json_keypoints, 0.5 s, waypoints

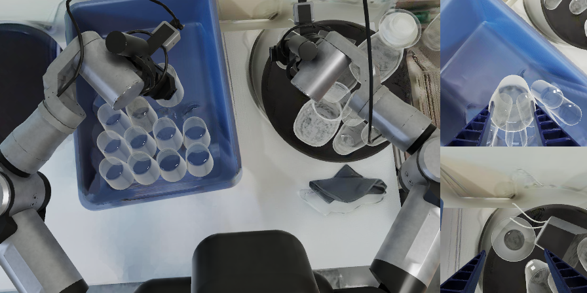R 595 -199 153, 58 3 -82, 4 -100 -1, 80. L 499 108 246, 30 -28 -91, -69 -73 0, 51. Camera 120 12 1269, 21 -1 -98, -7 -100 0
{"right": {"points": [525.7, -202.9, 251.0, 592.8, -149.2, 153.4, 596.8, -249.5, 152.5]}, "left": {"points": [463.9, 141.9, 355.7, 474.8, 82.2, 246.2, 523.8, 134.2, 246.0]}}

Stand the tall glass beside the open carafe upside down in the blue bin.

{"right": {"points": [537.5, -200.7, 228.2, 603.7, -148.2, 129.5, 607.4, -247.9, 129.4]}, "left": {"points": [455.7, 147.8, 282.8, 481.0, 102.9, 173.3, 501.6, 124.9, 173.3]}}
